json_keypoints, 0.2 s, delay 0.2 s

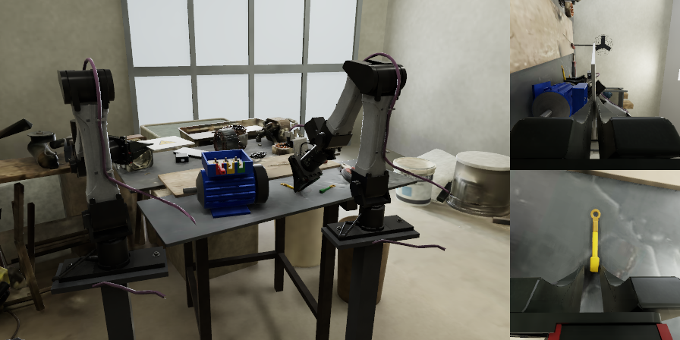R 330 -246 19, 65 29 -70, 39 -92 -1, 23. L 352 221 188, 64 -77 -1, 2 1 100, 4. Camera -779 217 484, 91 -26 -32, -27 -96 0
{"right": {"points": [251.7, -280.1, 102.8, 321.8, -225.7, 19.1, 338.7, -265.7, 18.5]}, "left": {"points": [275.6, 313.6, 189.3, 352.2, 221.1, 200.2, 351.7, 221.0, 176.2]}}

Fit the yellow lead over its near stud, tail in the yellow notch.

{"right": {"points": [257.7, -277.0, 105.6, 328.4, -223.4, 22.0, 345.1, -263.8, 21.6]}, "left": {"points": [275.7, 313.7, 189.4, 352.1, 221.0, 198.2, 351.7, 220.9, 178.2]}}
